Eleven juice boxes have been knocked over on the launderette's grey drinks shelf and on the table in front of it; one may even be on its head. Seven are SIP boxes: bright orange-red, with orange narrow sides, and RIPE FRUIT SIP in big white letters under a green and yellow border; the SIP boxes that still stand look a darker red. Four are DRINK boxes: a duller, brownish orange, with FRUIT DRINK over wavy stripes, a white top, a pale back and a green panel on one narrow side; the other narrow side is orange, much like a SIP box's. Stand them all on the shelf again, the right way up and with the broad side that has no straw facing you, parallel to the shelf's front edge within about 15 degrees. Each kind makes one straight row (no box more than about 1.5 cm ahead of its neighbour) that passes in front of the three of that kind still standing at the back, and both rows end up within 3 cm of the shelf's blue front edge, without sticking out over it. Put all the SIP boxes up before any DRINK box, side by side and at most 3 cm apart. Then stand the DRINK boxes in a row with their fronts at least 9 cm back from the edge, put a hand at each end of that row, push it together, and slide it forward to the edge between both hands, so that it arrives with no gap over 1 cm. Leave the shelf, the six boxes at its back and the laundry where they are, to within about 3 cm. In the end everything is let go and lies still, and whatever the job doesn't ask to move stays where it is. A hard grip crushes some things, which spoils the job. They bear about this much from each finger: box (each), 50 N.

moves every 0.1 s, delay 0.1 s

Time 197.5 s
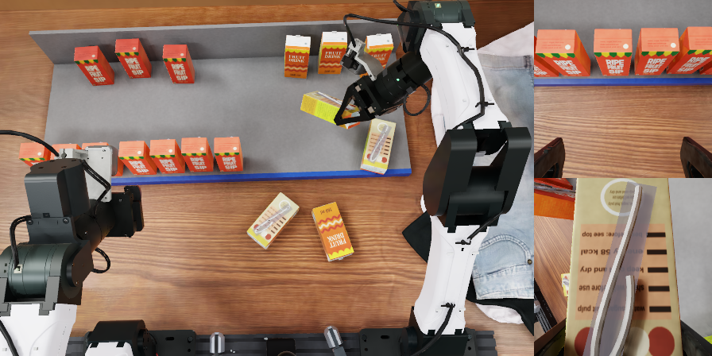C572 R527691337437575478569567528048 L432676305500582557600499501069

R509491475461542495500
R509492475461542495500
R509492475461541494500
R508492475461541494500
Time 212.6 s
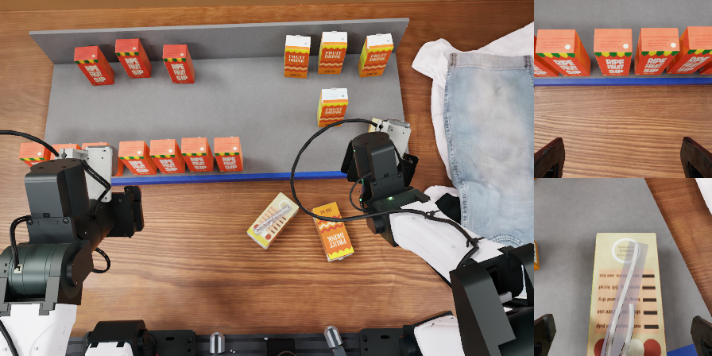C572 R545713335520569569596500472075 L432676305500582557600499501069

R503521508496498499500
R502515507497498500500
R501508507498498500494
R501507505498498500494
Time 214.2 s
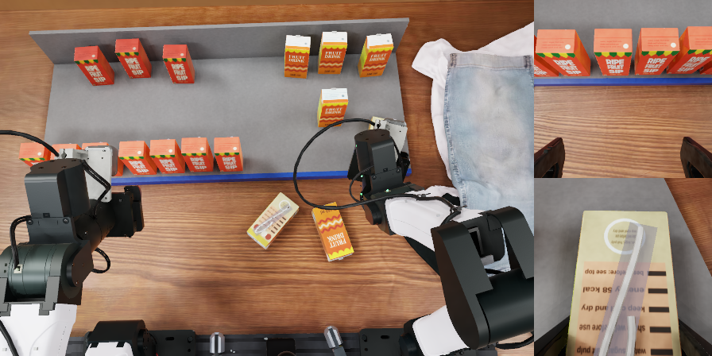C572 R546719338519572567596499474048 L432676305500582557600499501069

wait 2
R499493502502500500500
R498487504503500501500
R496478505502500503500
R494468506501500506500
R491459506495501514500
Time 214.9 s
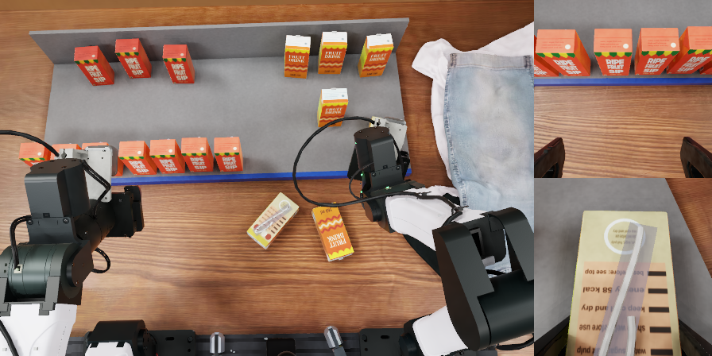C572 R546718337518575564597498475048 L432676305500582557600499501069

R489453507490503521500
R488454502483507528500
R486458496479510532500
R485466486475514534500
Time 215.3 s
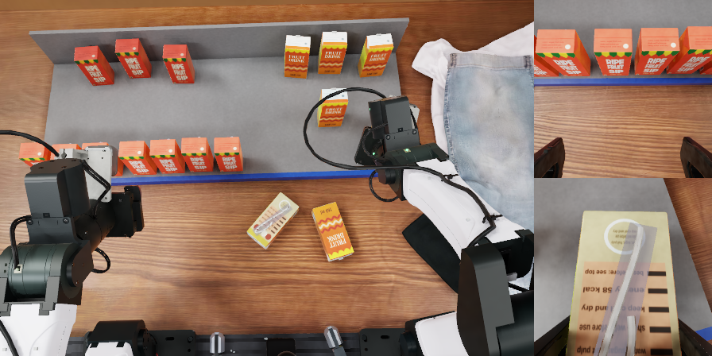C572 R546707334506591540594508467048 L432676305500582557600499501069

R484475481473517534500
R484487476471520534500
R484493474470522533500
R485493474470525533500
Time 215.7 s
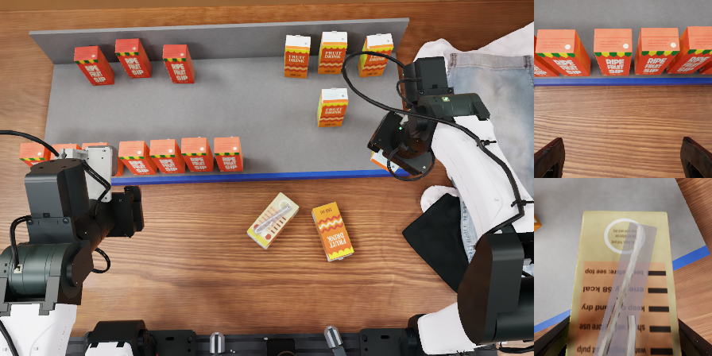C572 R546701325479598505577519440048 L432676305500582557600499501069

R485493476471527532500
R485494476471529532500
R484496476471530531500
R486505480473529528500
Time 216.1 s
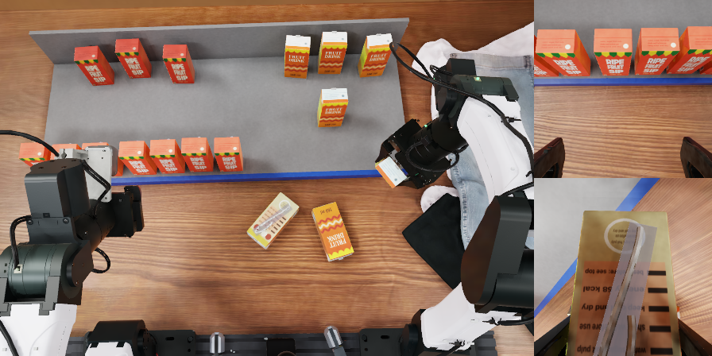C572 R545701317451586486550515415048 L432676305500582557600499501069

R488514482474528526500
R489522482479520519500
R489525484484513513500
R489518491491507508500
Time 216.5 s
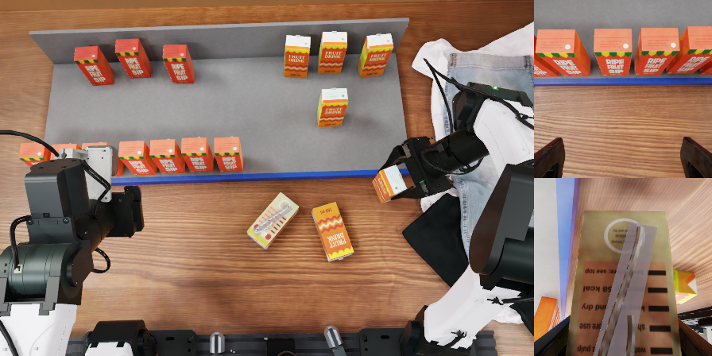C572 R545707314437576483533506406048 L432676305500582557600499501069

R491512492494505506500
R492507491494504505500
R492504491494503505500
R492502491495503505500
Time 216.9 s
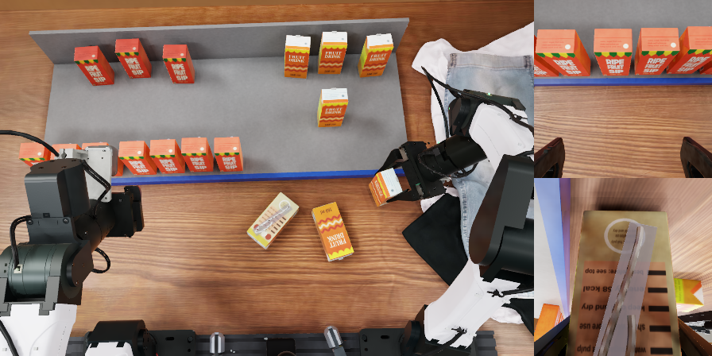C572 R545710315436575483532506405048 L432676305500582557600499501069

R493502491495503504500
R493501491495503504500
R493501491495503504500
R494500493496503504500
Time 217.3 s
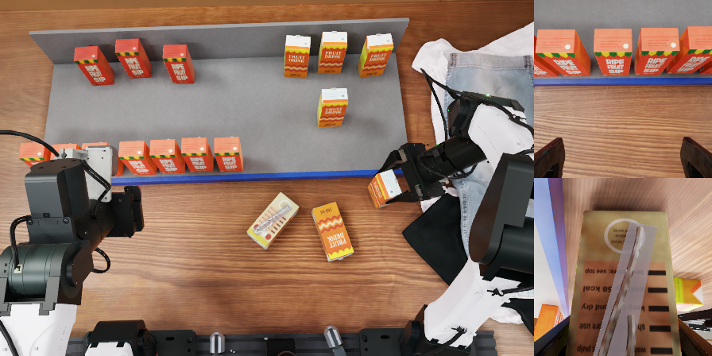C572 R544711313435573482531504405048 L432676305500582557600499501069

R495500496497502503500
R497499498
R499500498
hold
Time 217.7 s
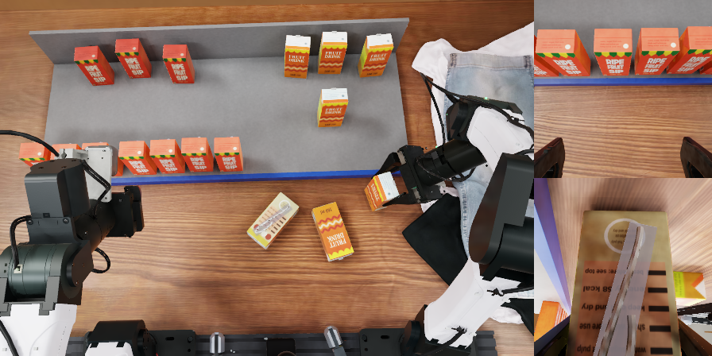C572 R543710313432571482529503404048 L432676305500582557600499501069

R500501498
hold
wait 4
R500504498498500500500
R500509497496500500500
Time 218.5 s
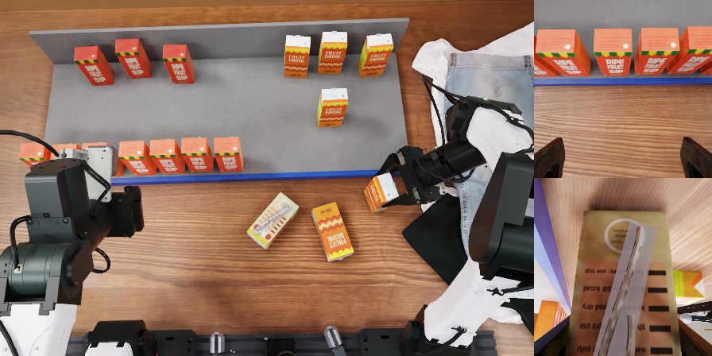C572 R543711312432571481529502404048 L432676305500582557600499501069

R500510496496500500500
R500511496496499500500
R500510496496498499518
R501510496497498498518
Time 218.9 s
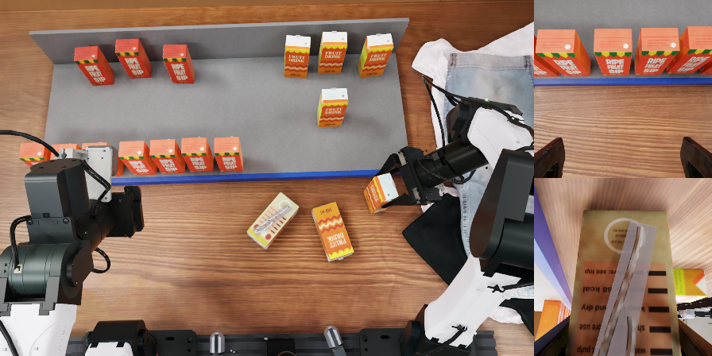C572 R543712312429568481526500403054 L432676305500582557600499501069

R502508497499497497511
R502505498500497497500
R502504498500497497500
R502504498500497497500
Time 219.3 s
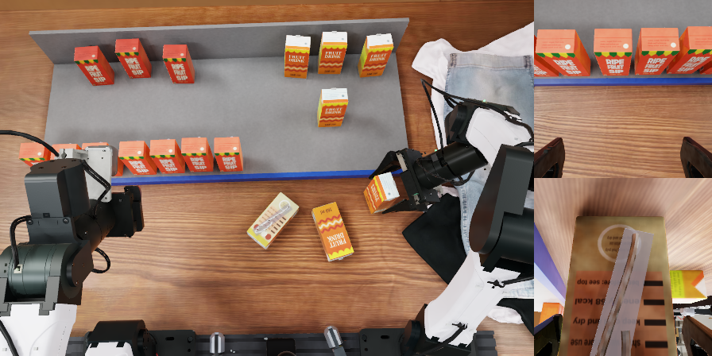C572 R543713312430568479526498404065 L432676305500582557600499501069

R505500501502497497520
R508496505504498497520
R512488507505498497510
R515480509506497498500
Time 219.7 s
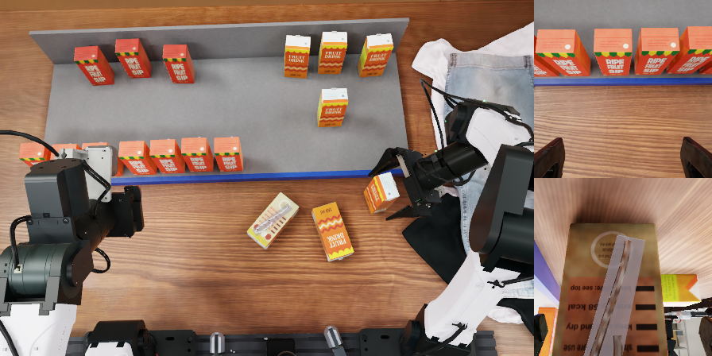C572 R544712310431569477528496404085 L432676305500582557600499501069

R522472512511493496500
R527468513516490494500
R525468511524479489500
R523467510531469485500
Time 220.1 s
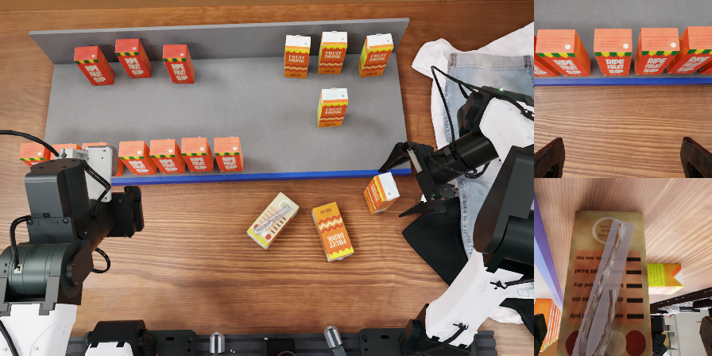C572 R550706312435573476536501407085 L432676305500582557600499501069

R518466508534462483500
R514467507534458483500
R509468505532456483500
R507468504530455482500
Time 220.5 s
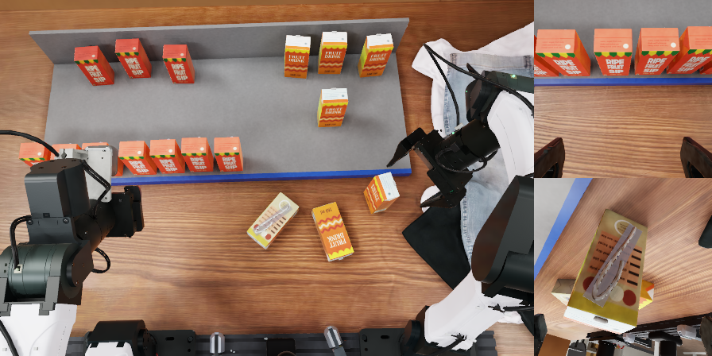C572 R553698312456588480569518430085 L432676305500582557600499501069

R504468504529455482494
R502467504529454482494
R498473502528454482489
R494480499526454482489
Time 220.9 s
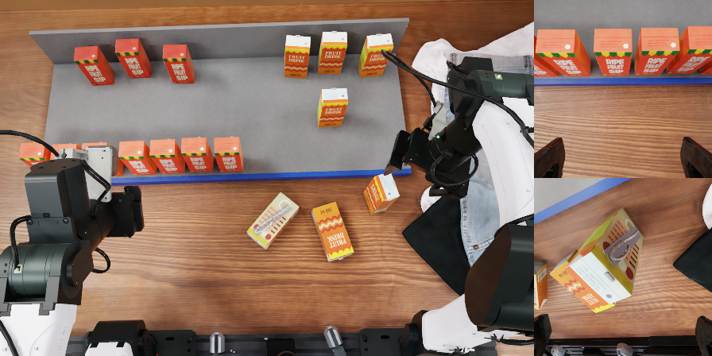C572 R551690312479597490595518473076 L432676305500582557600499501069

R491495494522456483489
R490507493520458483489
R492514495515469488491
R494514497512479492500
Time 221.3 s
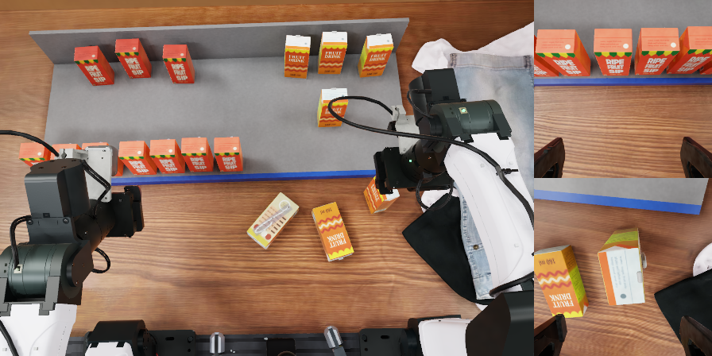C572 R545692309494600505598505518060 L432676305500582557600499501069

R499507500508489495500
R500499500505494497500
R501494503505497498500
R501493504505498499500
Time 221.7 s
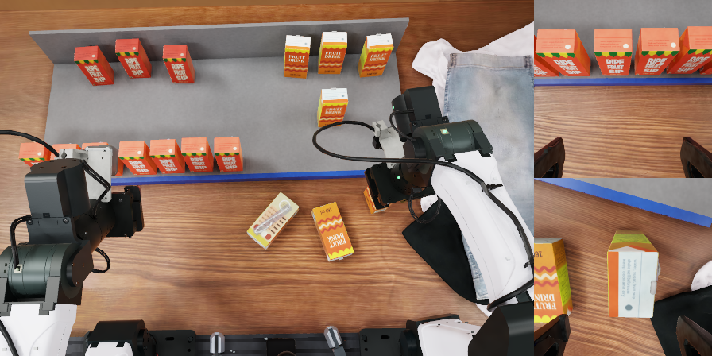C572 R545696308497600507597501526059 L432676305500582557600499501069

R500493503505498500500
R500493503505498500500
R500494502504498500500
R500497501
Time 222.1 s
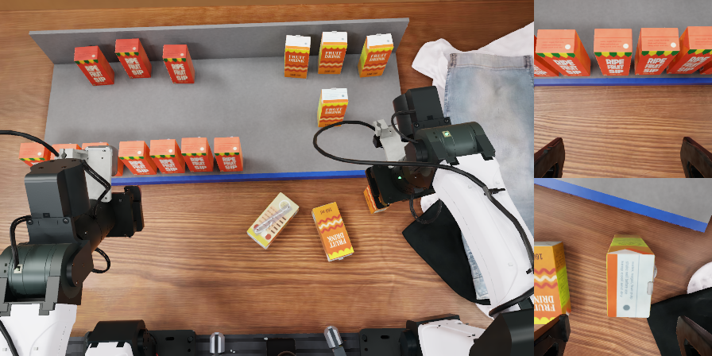C572 R545694309497599511596500527059 L432676305500582557600499501069

hold
hold
hold
hold
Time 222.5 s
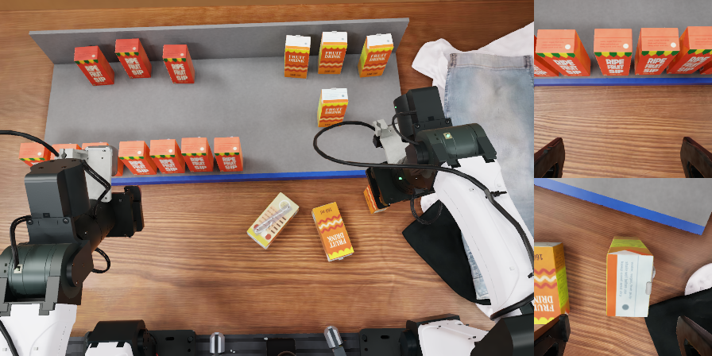C572 R545694309497599511596500528059 L432676305500582557600499501069

R501505500499501500500
R503509500498501499500
R502521502
R502532505
R501537503497501500500
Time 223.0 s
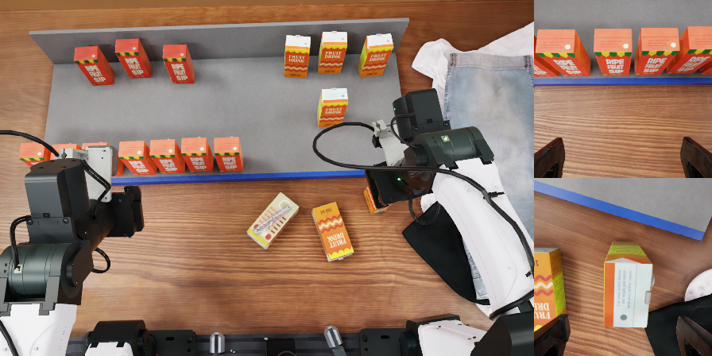C572 R545699311497599514596499528059 L432676305500582557600499501069

R501537501496500500500
R501527500497500500500
R501520500497500500500
R501513499497501500494
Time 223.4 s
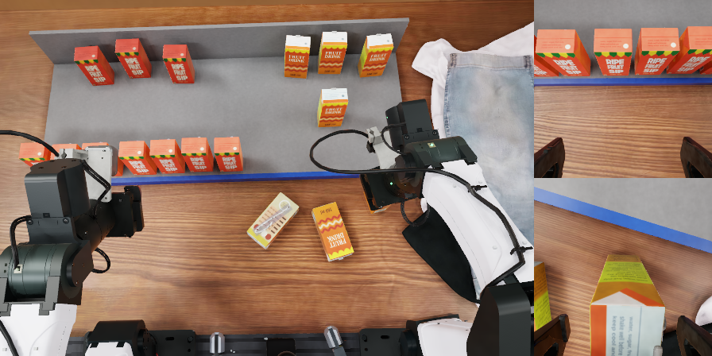C572 R545707312497599514596499528059 L432676305500582557600499501069

R501509499497501500494
R501507498497501500489
R501507498497501500489
R501507499497501500489
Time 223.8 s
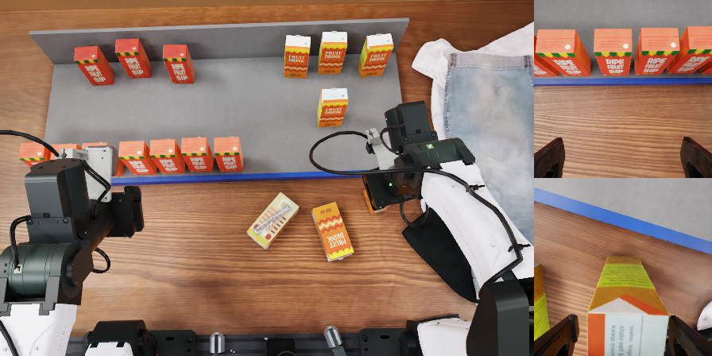C572 R545708312497599514596499529044 L432676305500582557600499501069

R501507499497501500489
R501505499497501500489
R501502500499501500489
R500501500500501500489
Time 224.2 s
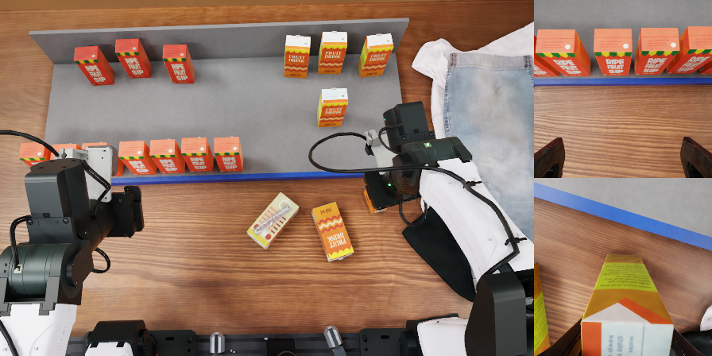C572 R545709311497599512596499529030 L432676305500582557600499501069

R500501500500501500489
R501500500499500500489
R501500500500500500494
R500500501500500500494
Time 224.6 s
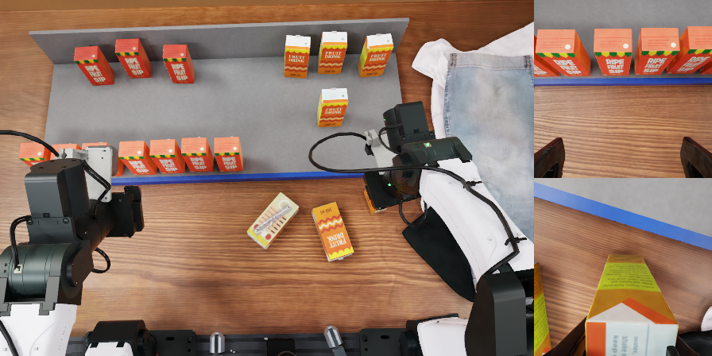C572 R545709311497599512596499529028 L432676305500582557600499501069

R500501500500500500494
R500500500500500500504
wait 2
R500495503501500500500
R499489506503500500500
R499479506503498500500
R499471506503496500500
R497457514504485500500
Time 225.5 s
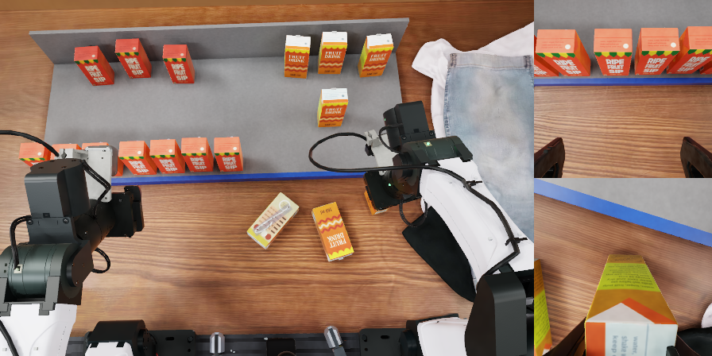C572 R545708310498600509596500529028 L432676305500582557600499501069

R495447521506475500500
R492450537507462500500
R491461547505453499500
R489474552503448500500
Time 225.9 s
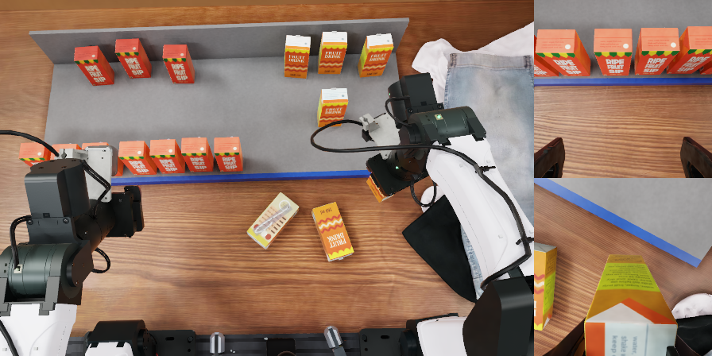C572 R544694320497600508579498561028 L432676305500582557600499501069

R488479553504445501500
R487482555505445502500
R487483554506445503500
R487487554506447504500
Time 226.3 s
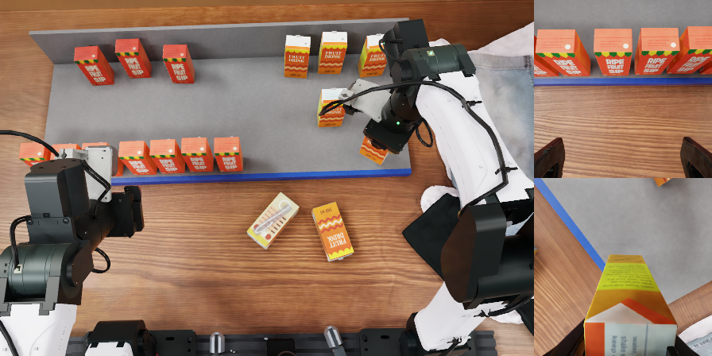C572 R541693336494600505544498590028 L432676305500582557600499501069

R487490553505449504500
R489500544504461504500
R491509535504472504500
R495513518502484504500
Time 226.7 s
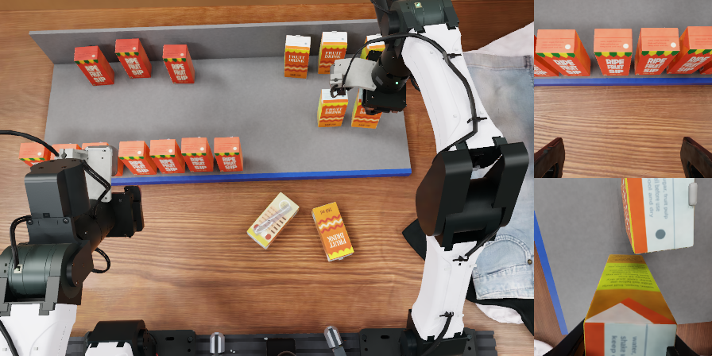C572 R539697351491600502505499600028 L432676305500582557600499501069

R497513509502492504500
R497506505503496504500
R497504501502498504500
R498499498501499503500
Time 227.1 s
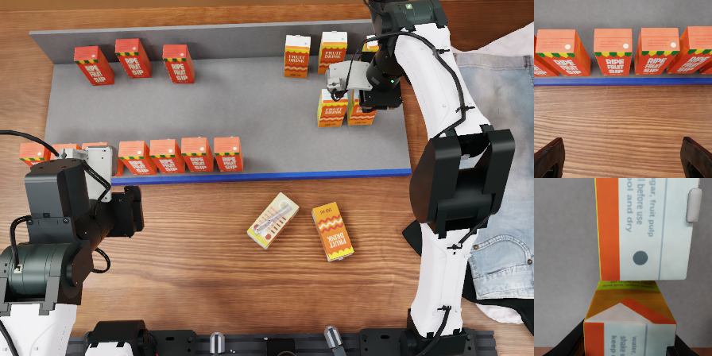C572 R539703353491600502498498600028 L432676305500582557600499501069

R498495499501499503500
R498492500501499503500
R498491500502499503500
R498491501502499503500
R498491500502499503500
R498491500502500503500
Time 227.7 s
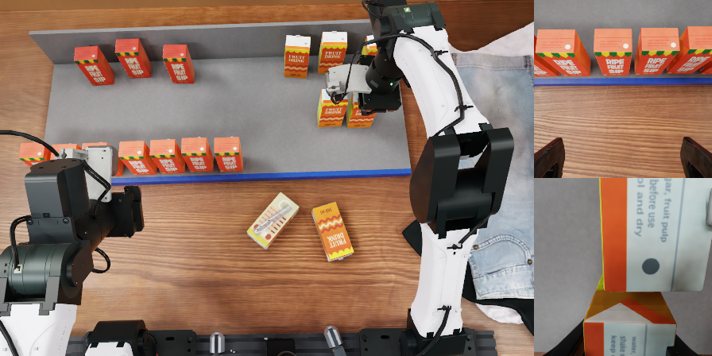C572 R539704353490599501498499600028 L432676305500582557600499501069

R498492500
R499492500
R499492501
R499492501
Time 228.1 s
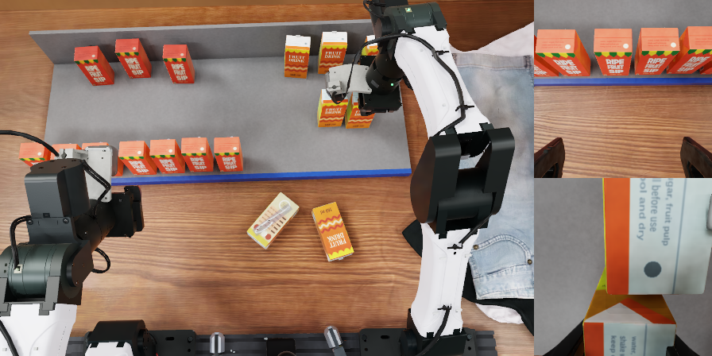C572 R539704352488599501498499600028 L432676305500582557600499501069

R500493501
R500494501
R500497500
hold
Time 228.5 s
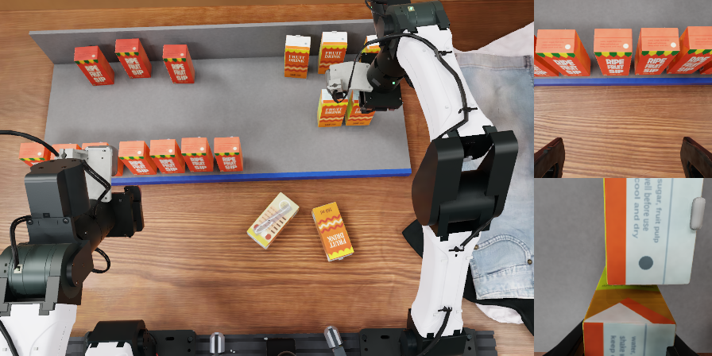C572 R538701353488599503498497600029 L432676305500582557600499501069

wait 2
R500506499498500500500
R500511499497500500500
R500513499496500499500
R500514498496500499500
R500514499496500499520
R500514499496500499520
R500514499496500499512
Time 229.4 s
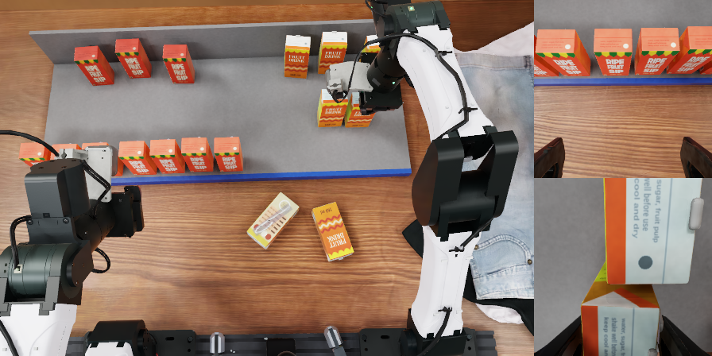C572 R538701353488599503498497600047 L432676305500582557600499501069

R500514500496500499500
R500514500496500499500
R500514500497500500500
R502507502498500500521 L509506498500504500500
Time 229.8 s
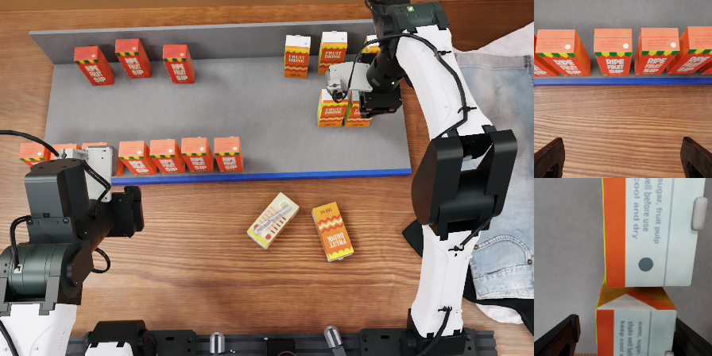C572 R538703353488599501498498600048 L432676305500582557600499501069

R503498504500500500521 L518511496499508500500
R504486505501501500509 L536525492500516501507
R506478504 L550535489502522501507
R507468500501507500500 L560544485504525500500
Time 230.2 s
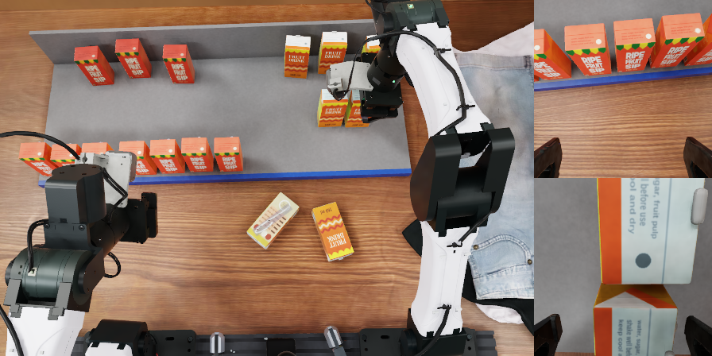C572 R540699353488599501499499600068 L446683303513580558598500479075

R508461496501512499500 L563547485505525500500
R510457484504526500500 L564549484504524499500
R512453476508539500500 L564550484504522499500
R515456463511548501500 L561548485503519499500
